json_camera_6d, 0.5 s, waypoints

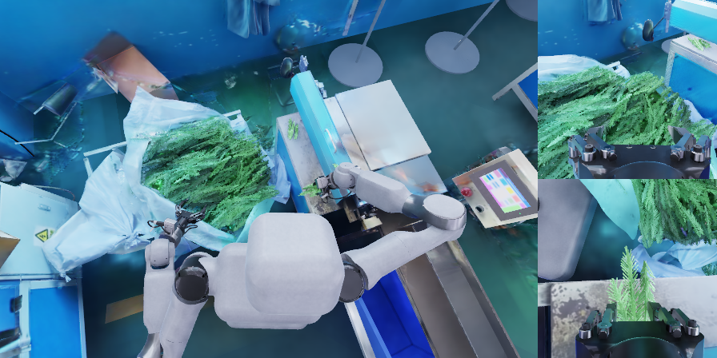R 229 53 1281, -23 22 95, -27 -95 16, 40. L -324 105 1157, 22 -53 82, 96 28 -7, 88. Camera 1898, 1 -33 -95
{"right": {"position": [0.229, 0.053, 1.281], "rotation": [-0.934, 0.219, -0.283, -0.270, -0.950, 0.158], "gripper": 0.040}, "left": {"position": [-0.324, 0.105, 1.157], "rotation": [0.186, -0.800, -0.571, 0.958, 0.277, -0.075], "gripper": 0.088}}

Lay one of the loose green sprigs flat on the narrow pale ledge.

{"right": {"position": [0.236, 0.054, 1.323], "rotation": [-0.931, 0.253, -0.265, -0.300, -0.941, 0.158], "gripper": 0.000}, "left": {"position": [-0.324, 0.105, 1.157], "rotation": [0.186, -0.800, -0.571, 0.958, 0.277, -0.075], "gripper": 0.088}}
